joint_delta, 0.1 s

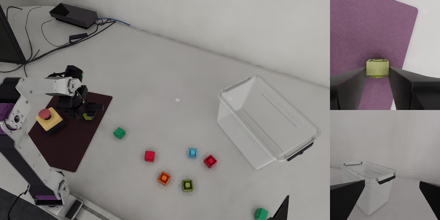R joints -1 2 2 1 -1 -7, 239 -294 222, 100 1 -1, 1 -99 12, 89. L joints 26 103 53 -30 0 0, 294 436 28, 16 9 -98, 44 -90 -1, 33. Camera 34 -34 729, 50 24 -83, 44 -90 0

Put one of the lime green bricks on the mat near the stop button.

L504503500497503503521
